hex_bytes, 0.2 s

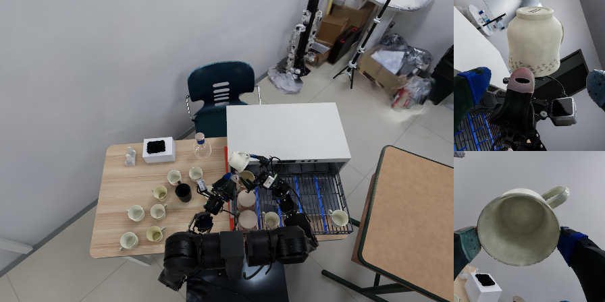R 39 883 448, -78 -55 30, 57 -43 70, 68. L 2 889 404, 55 -29 78, 23 -85 -48, 91. Camera 1263, -2 87 49, 100 2 0

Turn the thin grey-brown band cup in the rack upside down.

8028007FB800800800B3B800800800800800800000
